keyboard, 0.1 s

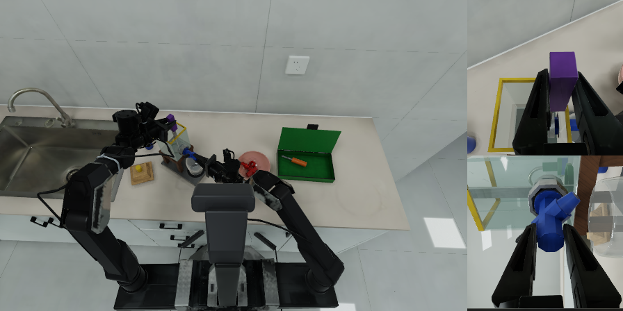R -144 841 505, -82 -2 57, -5 100 -3, 20. L -219 667 553, 54 34 77, 83 -3 -56, 18. Camera 981, 1 85 52, 100 -1 0

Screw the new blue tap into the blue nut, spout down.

R> x20 L> a2 w2 e1 x18
